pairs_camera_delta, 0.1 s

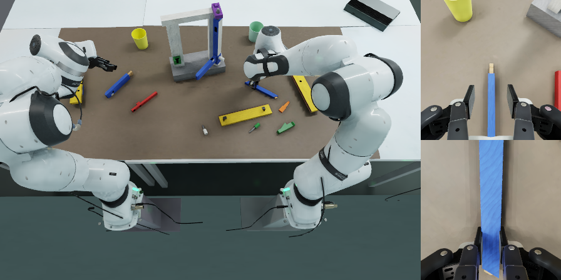R 224 -274 1232, 1 40 92, -55 77 -33, 20. L -454 -342 1116, 34 -9 94, 81 54 -23, 45. Camera 1034, 0 -40 -92

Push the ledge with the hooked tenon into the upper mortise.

R: position x=+0 y=+0 z=-3 rotation rx=+0.1 ry=-0.1 rz=+0.0 grip=-20 | L: position x=+0 y=+0 z=+0 grip=+1
